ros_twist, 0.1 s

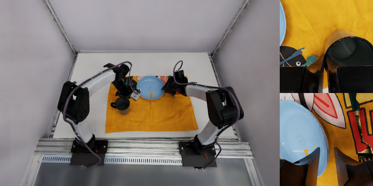R 378 -146 35, 57 28 -77, -23 -84 -48, 30. L 272 104 90, -25 -43 -87, -87 50 1, 5. Camera -111 16 850, 49 1 -87, 2 -100 0

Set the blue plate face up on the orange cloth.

right_twist: {linear: {x: 0.000, y: 0.000, z: 0.000}, angular: {x: 0.00, y: 0.00, z: 0.00}}
right_gripper: {position: 0.030}
left_twist: {linear: {x: -0.002, y: -0.004, z: 0.002}, angular: {x: 0.00, y: 0.00, z: 0.00}}
left_gripper: {position: 0.000}
